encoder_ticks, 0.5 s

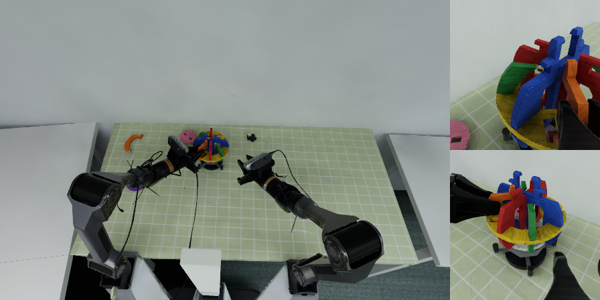R joints 24 83 -30 -22 -31 15, 343 -104 173, 77 54 -34, 57 -82 1, 30. L joints -17 104 -43 39 -49 -21, 401 63 140, 67 -70 -26, -72 -69 1, 16. Camera -128 -32 944, 55 0 -83, 3 -100 2
2322,2990,1712,1794,1697,2215,30,1849,3235,1556,2492,1491,1808,16

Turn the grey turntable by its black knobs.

2287,3005,1705,1715,1669,2259,30,1864,3219,1575,2501,1478,1805,15
